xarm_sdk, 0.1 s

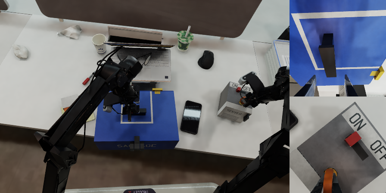R 381 -467 137, 32 19 -93, 48 -87 -1, 9. L 332 -2 190, 0 -32 -95, 100 -2 1, 41. Camera 4 8 850, 49 -5 -87, -4 -100 4
right.set_servo_cartesian([381.2, -466.8, 137.1, -179.5, -22.1, 28.8])
right.set_gripper_position(83)
left.set_servo_cartesian([331.6, -1.7, 190.1, 179.6, 18.7, 88.7])
left.set_gripper_position(393)

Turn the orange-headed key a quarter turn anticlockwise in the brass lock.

right.set_servo_cartesian([381.2, -466.7, 137.2, -179.5, -22.1, 28.8])
right.set_gripper_position(0)
left.set_servo_cartesian([329.8, 0.0, 186.3, 180.3, 17.9, 89.2])
left.set_gripper_position(398)
